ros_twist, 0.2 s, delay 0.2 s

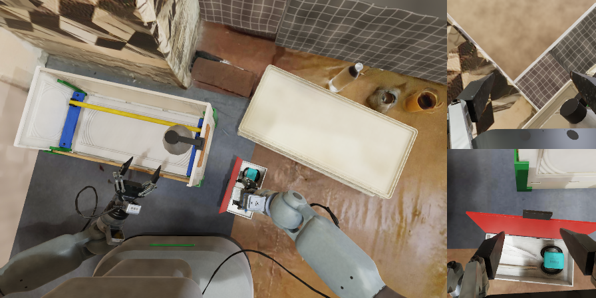R 231 -227 200, 11 45 -89, 98 -18 4, 67. L 327 37 415, 79 -55 27, -26 -70 -67, 89. Camera 303 -199 1137, 9 2 -100, 0 -100 -2

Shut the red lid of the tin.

right_twist: {linear: {x: 0.001, y: 0.000, z: 0.003}, angular: {x: 0.02, y: 0.00, z: -0.04}}
right_gripper: {position: 0.068}
left_twist: {linear: {x: 0.000, y: 0.000, z: 0.000}, angular: {x: 0.00, y: 0.00, z: 0.00}}
left_gripper: {position: 0.088}
